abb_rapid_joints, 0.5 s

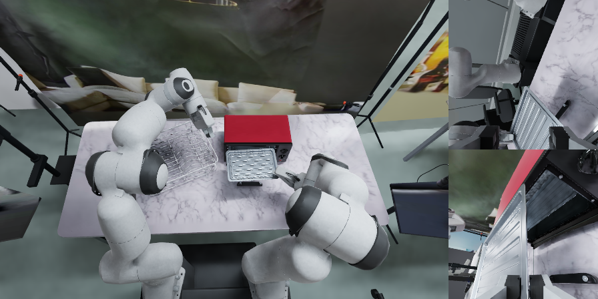R joints 16 -9 -51 -162 80 119 -38, 361 -283 194, 57 72 -40, 4 -50 -86, 8. L joints 5 22 -18 -95 -30 77 -86, 484 0 335, -69 -42 -59, 52 29 -80, 40. Camera -113 -40 1241, 50 -2 -87, -4 -100 0
T_ROB_R: MoveAbsJ [16.2,-9.4,-51.4,-161.8,79.6,119.0,-38.0], vmax, fine, tool0;
T_ROB_R: g_MoveTo 7.8;
T_ROB_L: MoveAbsJ [4.5,22.5,-17.9,-94.8,-29.7,76.6,-86.1], vmax, fine, tool0;
T_ROB_L: g_MoveTo 40.4;

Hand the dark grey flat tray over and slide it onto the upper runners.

T_ROB_R: MoveAbsJ [16.9,9.6,-50.5,-159.6,94.3,109.7,-48.5], vmax, fine, tool0;
T_ROB_R: g_MoveTo 0.0;
T_ROB_L: MoveAbsJ [4.4,22.3,-17.7,-94.5,-27.9,75.2,-85.8], vmax, fine, tool0;
